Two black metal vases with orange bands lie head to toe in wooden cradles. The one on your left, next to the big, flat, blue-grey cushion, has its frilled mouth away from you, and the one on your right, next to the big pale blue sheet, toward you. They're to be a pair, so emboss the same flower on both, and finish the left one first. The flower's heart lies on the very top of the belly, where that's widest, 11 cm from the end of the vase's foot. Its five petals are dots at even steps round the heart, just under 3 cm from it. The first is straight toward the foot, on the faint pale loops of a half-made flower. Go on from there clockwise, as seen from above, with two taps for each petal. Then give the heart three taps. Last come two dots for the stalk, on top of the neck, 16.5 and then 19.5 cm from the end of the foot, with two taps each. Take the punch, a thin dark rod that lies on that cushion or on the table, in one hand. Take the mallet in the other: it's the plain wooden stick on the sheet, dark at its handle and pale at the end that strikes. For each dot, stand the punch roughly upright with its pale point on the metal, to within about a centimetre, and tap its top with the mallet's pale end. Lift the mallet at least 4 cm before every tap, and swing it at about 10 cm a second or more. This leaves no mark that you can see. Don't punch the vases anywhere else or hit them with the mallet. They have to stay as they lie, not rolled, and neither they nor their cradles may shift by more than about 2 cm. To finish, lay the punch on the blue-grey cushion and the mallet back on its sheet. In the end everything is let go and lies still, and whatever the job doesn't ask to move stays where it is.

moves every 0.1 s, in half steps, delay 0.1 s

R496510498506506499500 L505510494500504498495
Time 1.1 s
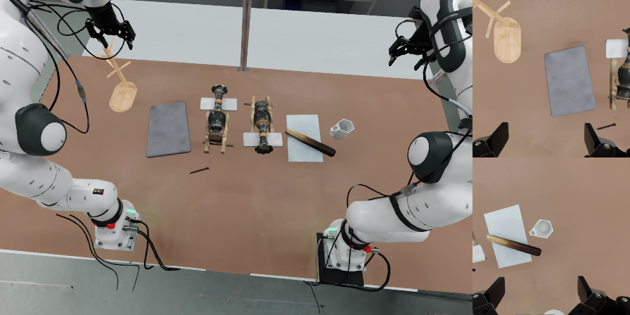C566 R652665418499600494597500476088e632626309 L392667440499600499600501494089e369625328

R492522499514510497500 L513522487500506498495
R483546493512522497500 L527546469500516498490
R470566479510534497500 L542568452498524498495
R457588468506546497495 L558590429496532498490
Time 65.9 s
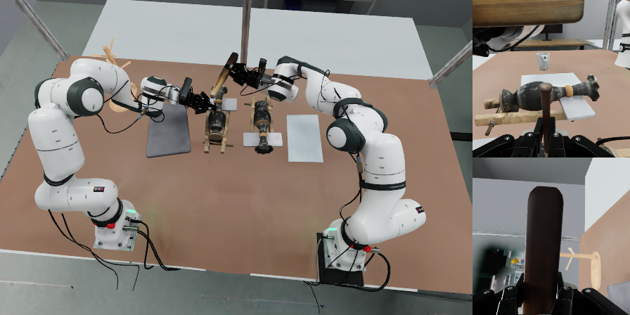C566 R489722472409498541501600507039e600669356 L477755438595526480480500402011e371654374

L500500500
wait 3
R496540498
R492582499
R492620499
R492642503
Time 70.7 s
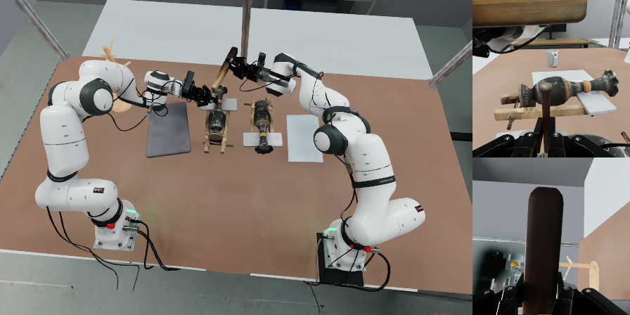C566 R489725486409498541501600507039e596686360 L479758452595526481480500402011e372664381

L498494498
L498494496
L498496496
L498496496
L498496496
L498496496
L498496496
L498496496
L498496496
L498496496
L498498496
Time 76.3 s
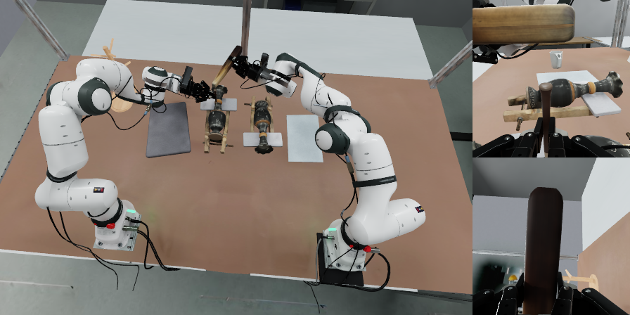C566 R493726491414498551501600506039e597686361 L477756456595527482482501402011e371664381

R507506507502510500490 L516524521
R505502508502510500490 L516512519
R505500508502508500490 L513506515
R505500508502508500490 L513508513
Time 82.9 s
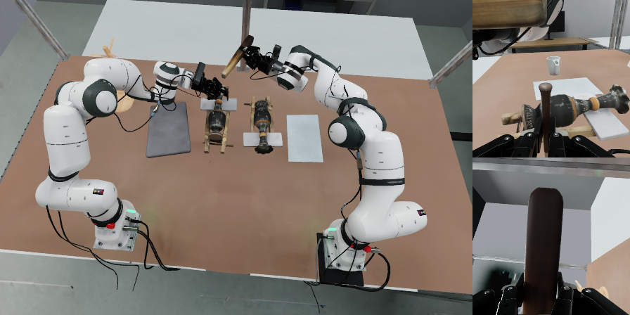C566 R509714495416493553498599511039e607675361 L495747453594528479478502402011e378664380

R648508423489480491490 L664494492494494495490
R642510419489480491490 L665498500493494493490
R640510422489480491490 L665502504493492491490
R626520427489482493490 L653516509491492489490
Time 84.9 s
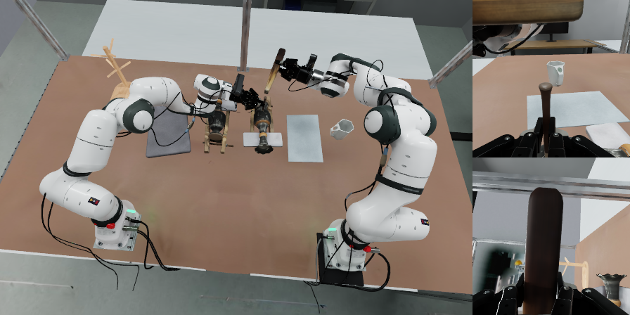C566 R550722481409497541501600508039e630660355 L540756446595526481480500402011e403686380

L498492500
R498504504 L500494496
R498504504 L500496496
R498502504 L498498496
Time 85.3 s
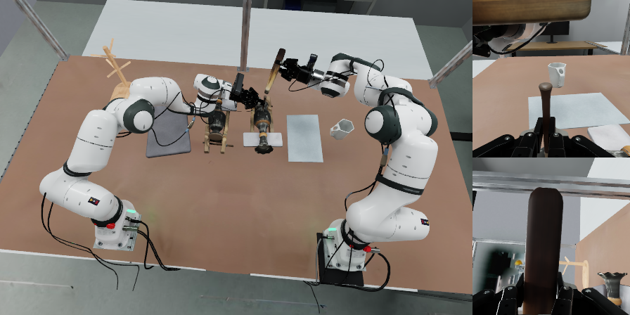C566 R550722480409498540501600507039e630659355 L540755446595525481481500402011e404686380

R498502504 L496498496
R498502504 L496498498
R498502504 L496498498
R498502504 L496496496
R498502504 L498496496
R498502504 L498498496
R498502504 L497500494
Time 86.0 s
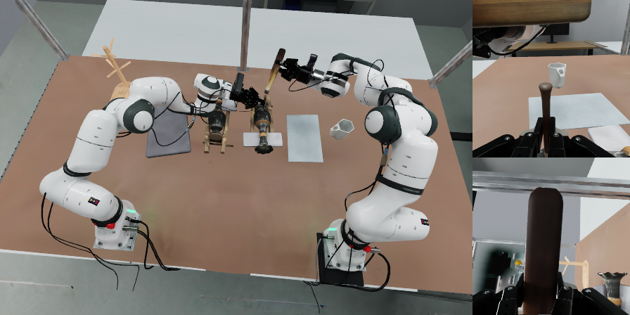C566 R550722480409498540501600507039e630659355 L540755446595525481481500402011e404686380

R498502504 L497504494
R499502506 L495504494
R498502504 L496504496
R499502506
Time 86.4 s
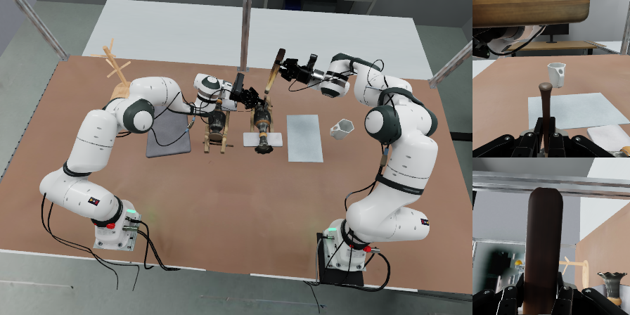C566 R550722480409498540501600507039e630659355 L540755446595525481480500402011e404686380

R499500506
R498500504
hold
hold
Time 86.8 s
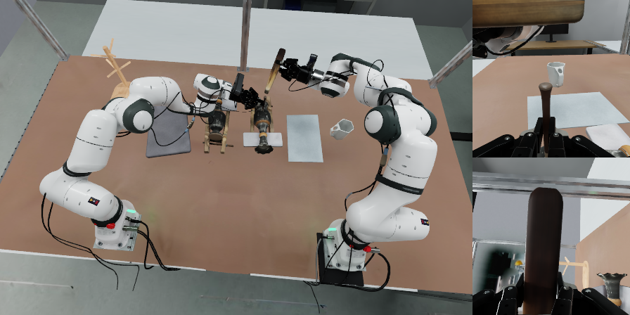C566 R550722481409497541500600507039e630660355 L540755446595526481480500402011e403685380

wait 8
L502502500
L502506500500500502490
L502510500
L502514500
L502518500
L502520502
L502522504
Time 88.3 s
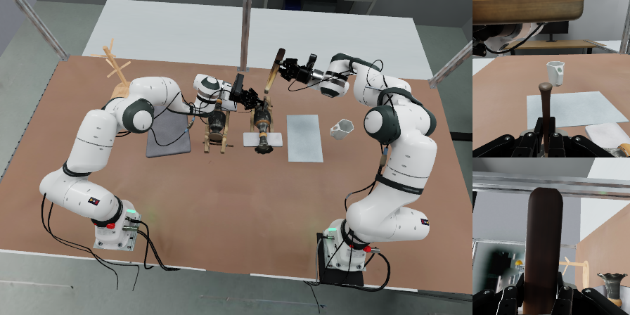C566 R550722481409497540500600507039e630660355 L539756445595526481480499402011e403685380

L503524506
L503528506
L503532506
L503536506
L503540506
L500500500
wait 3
R498542498
R496584498
R496624498
R496646500
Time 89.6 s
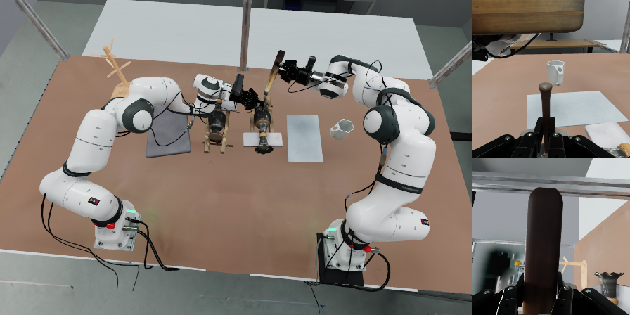C566 R550727480409498541501600506039e630662357 L539756445595526481481499402011e403685380

R496560504
R497462510
R499392510506502497490
R498350504504502496490
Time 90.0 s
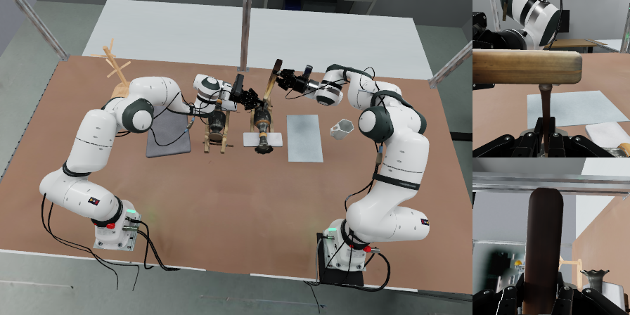C566 R549738480409496540498600505039e630669360 L539756445595527481481500402011e403685380

R498426498
R499520490497502494490
R501612484495502494490
R501666484
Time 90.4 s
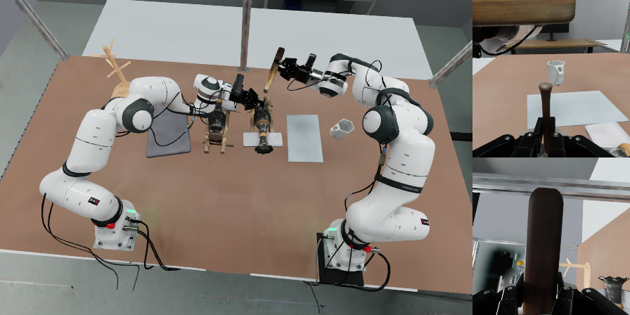C566 R549724482409496541499600508039e630663357 L539756445595527481481500402011e403685380

R499586492
R498486500
R499392506 L500484500500500498490
R498348504506500495490 L500468500
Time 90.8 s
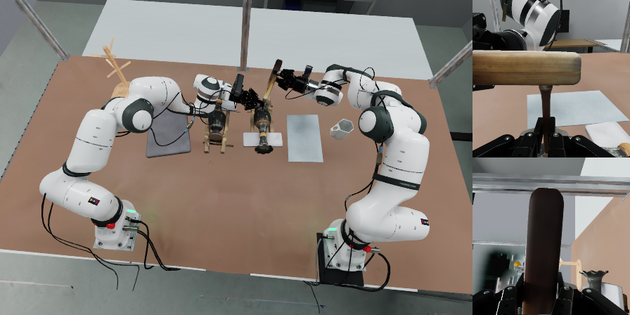C566 R549737481409497541499600506039e630667360 L539756445595526481481500402011e403685380

R502376496 L502452498
R505426488 L502444496
R518478472495502494490 L517462484
R531508463494500497490 L532484473
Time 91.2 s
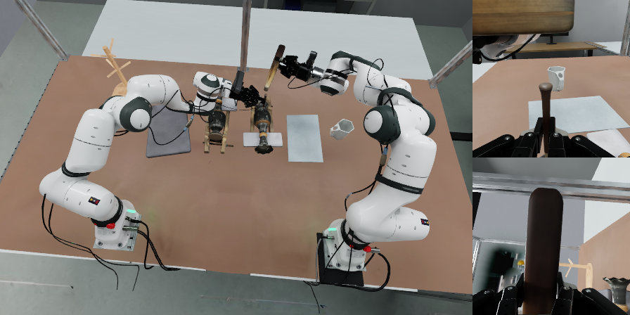C566 R549718483409495541499600510039e630660356 L540750445595525481480502402011e403683379

R539524460494500499490 L538524473
R541522462 L538556475494498503490
R531514465 L529560487494498501490
R519508470 L520554500
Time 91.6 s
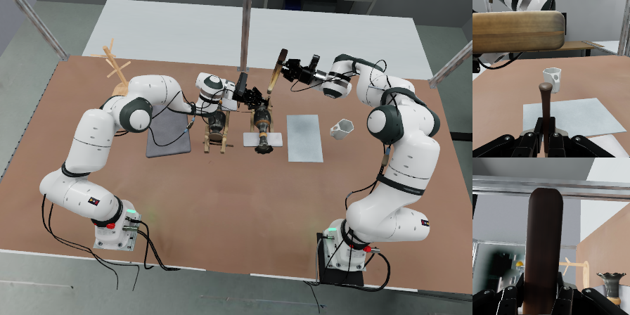C566 R554722480409497541499600506039e632659355 L544750440594526480479501402011e404681378

R510500475 L515536511
R502494478 L514518519
R502490480 L516506521
R502490482 L516506519
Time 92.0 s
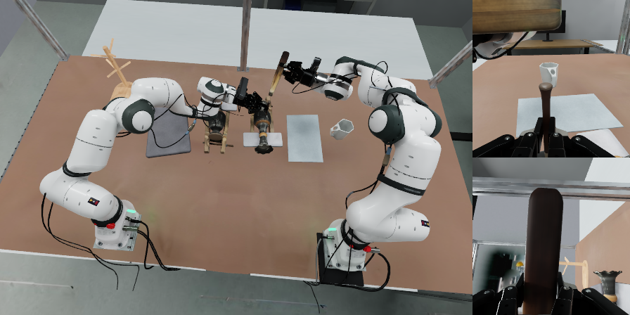C566 R555724479409497541499600506039e633659354 L544755439594526479479499402011e405684379

R503490484 L516506519
R505492488 L516506517
R505496492 L513504515
R504500498 L509502513
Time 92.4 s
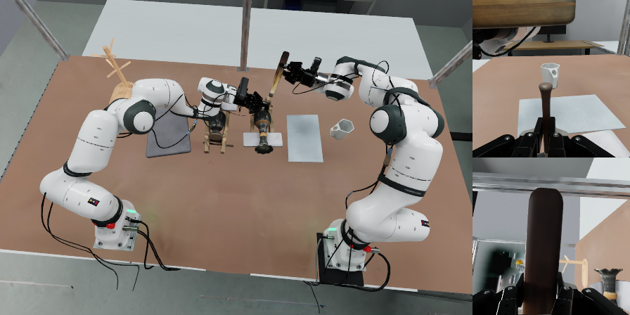C566 R555723477409497541500600507039e632657353 L545756440595525480479499402011e406686379

L503500510
R500502504 L499500508
R498502504 L496498504
R498500504 L496496500
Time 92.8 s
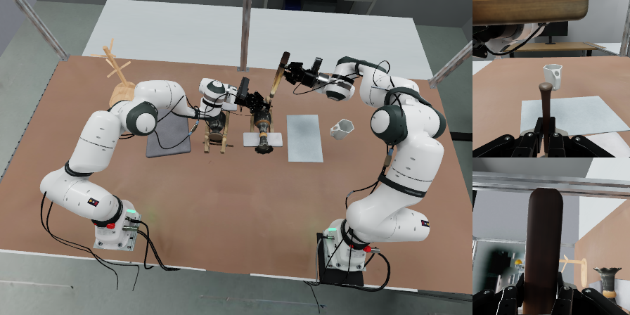C566 R556723476409498541501600507039e632656352 L546756441595524481480500402011e407688379

R498500504 L496496498
R498502504 L498496498
R498502504 L498496498
R498502504 L498496498
R498502504 L498496498
R498502504 L498496498
R498502504 L498496498
R498502504 L498496496
R498502504 L498498496
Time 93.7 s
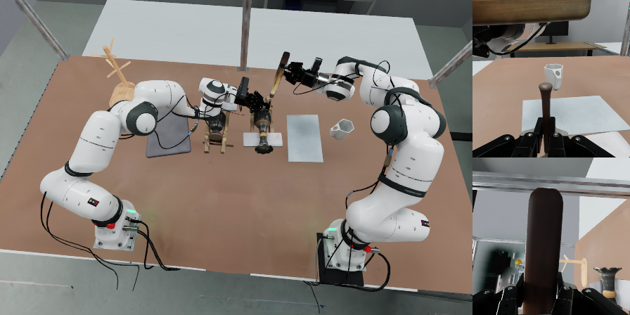C566 R556723476409498540501600507039e632656352 L546756441595524481481500402011e406688379

R498502504 L499498494
R499500506 L499498494
R499500506 L499498494
R499498506 L499498494
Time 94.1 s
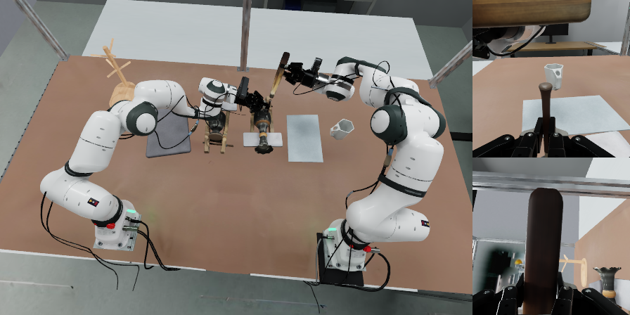C566 R556723476409498540501600507039e632656353 L546756442595525481481500402011e407688379

R499496506 L496502496
R498496504 L494508497
L494512499
L492514499
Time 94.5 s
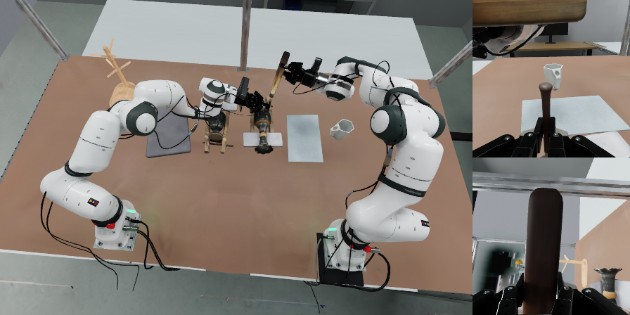C566 R556723476409497541500600507039e633656353 L546756441595525481480500402011e407688379

L492516499
L490520499
L490524499
L488528499
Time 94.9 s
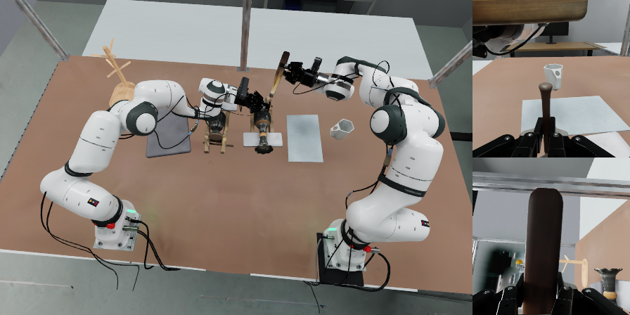C566 R555723477409497541500600507039e633657353 L546756441595524481481499402011e407688379

L486532499
L500500500
L500500500500500500490
hold
hold
L498504500
L498508500502502502490
L496512500
L494516501
L494520501
L492524501
L490528501
L490530501
L500500500500500500490
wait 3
R500542502
R501584506500502498490 L500502500502502502490
R501620506
R501642508
R501558510
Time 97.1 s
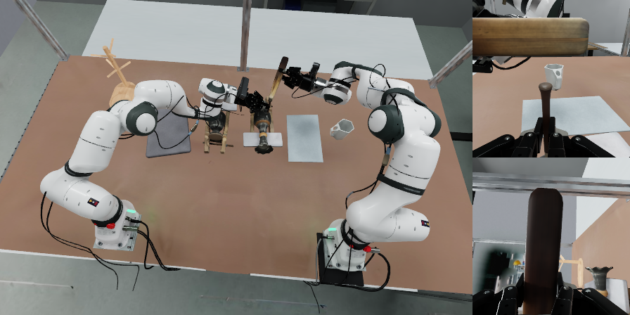C566 R555733476409498541501600506039e633660355 L546756441595524481481499402011e407688379

R501464512
R503392510506500495490
R502350504505500494490
R502424496501500494490
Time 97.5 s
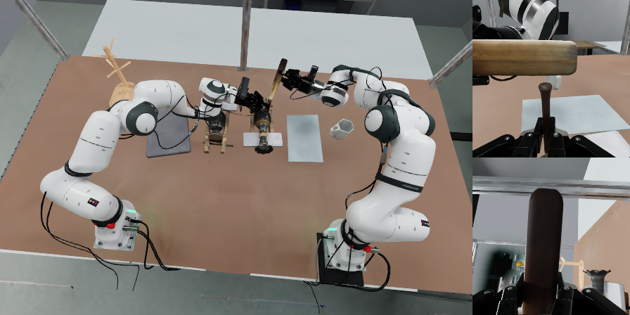C566 R555732478409495542498600507039e633664358 L546756441595525481480500402011e407688379

R503518488497500492490
R504610480495500494490
R504664480496498496490
R503586488
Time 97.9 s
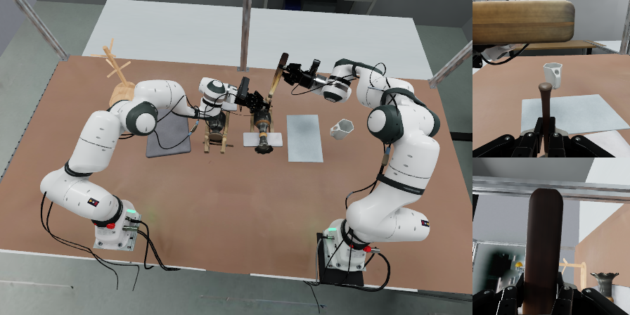C566 R555730478409497542500600507039e633661356 L546756441595526481480500402011e407687379

R502484496
R502392500506496497490 L500484502
R502348496503498494490 L500468502
R501374486501496494490 L500452500
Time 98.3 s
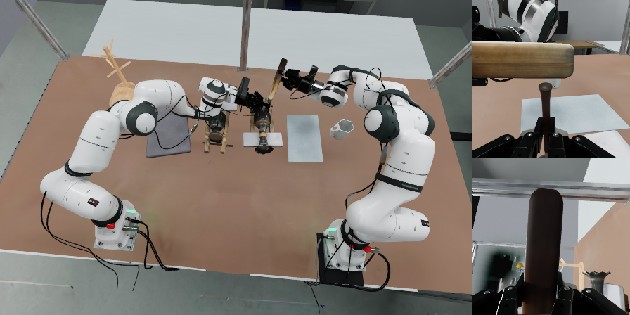C566 R555733479410495542497600507039e633664358 L546756441595526481480500402011e407687379

R502422476497498492490 L498438496
R498474454495498492490 L492452475
R494508436495498492490 L486474451
R494520432495498494490 L481510443
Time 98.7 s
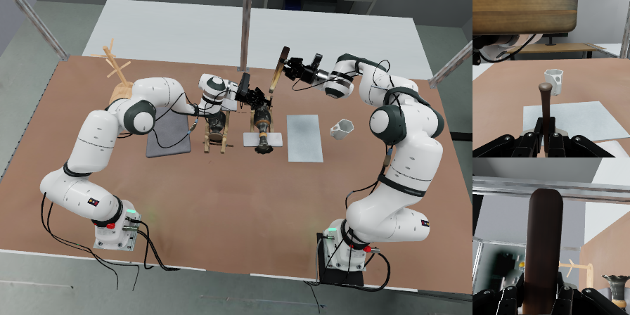C566 R555718479409494542498600509039e632657353 L547750442595525481480500402011e406685378

R496518434 L479532446
R501508448 L481534462
R506498459 L484528479
R512490471 L489510491502496496490
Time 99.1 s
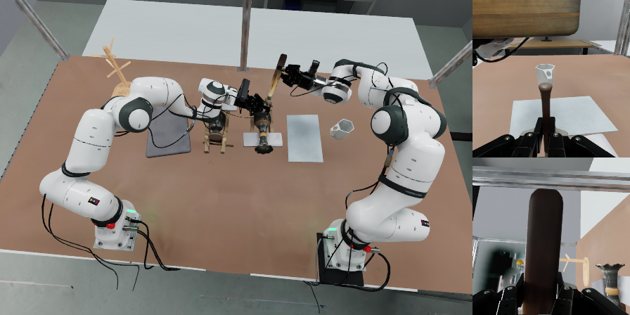C566 R552723473409497541499600507039e632654351 L546754434594527479479498402011e404681378

R512486477 L494498499501496494490
R512484479 L496494500503494494490
R510486481 L498494500503496494490
R510486479 L498494500503496494490
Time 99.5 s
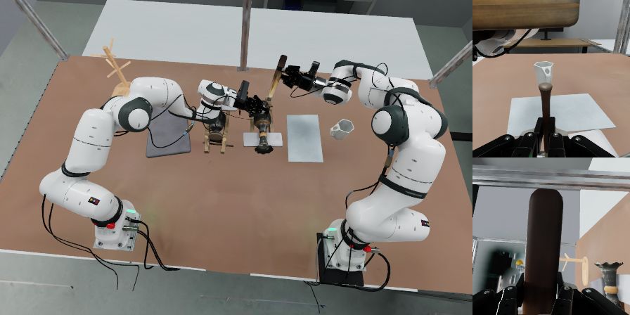C566 R552724472409497541500600506039e632654351 L545756433594527479478498402011e404681378

R508486481 L498494500501496494490
R507490485 L498494498502496496490
R503494492 L498494498
R500498496 L498494498
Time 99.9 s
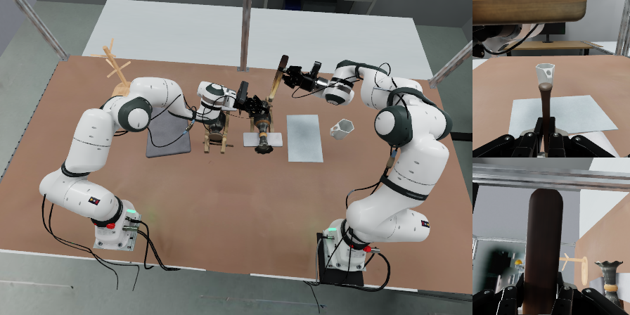C566 R553722469409498542501600507039e632651349 L545756433595525480480499402011e403681379

L498494498
R498502504 L498494500
R498502504 L498496500
R499502506
